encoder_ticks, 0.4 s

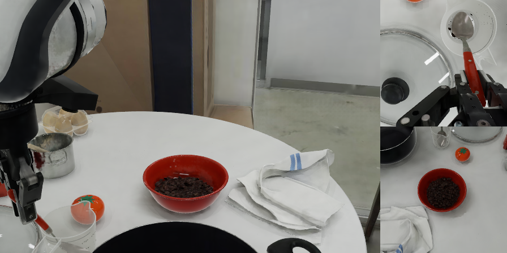R joints 9 42 5 -95 -9 138 -56, 669 154 135, 2 -4 -100, -97 25 -3, 16. Camera 210 422 485, 51 -75 -42, -82 -57 0
2153,2529,2101,972,1943,3614,1414,16

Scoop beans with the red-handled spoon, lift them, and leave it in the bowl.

2167,2476,2115,1005,1949,3524,1428,0
